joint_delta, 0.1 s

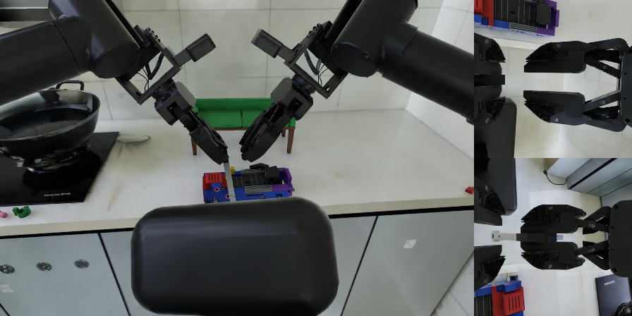R joints -125 -41 90 -91 -70 58 68, 441 -41 240, -11 63 -77, 99 -1 -14, 26. L joints -133 32 -105 -86 81 51 -65, 444 10 235, -13 -61 -78, -99 0 16, 12. Camera -67 20 562, 83 -7 -55, -8 -100 0

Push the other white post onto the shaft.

R496527519532523493540501 L500500500500500500500488
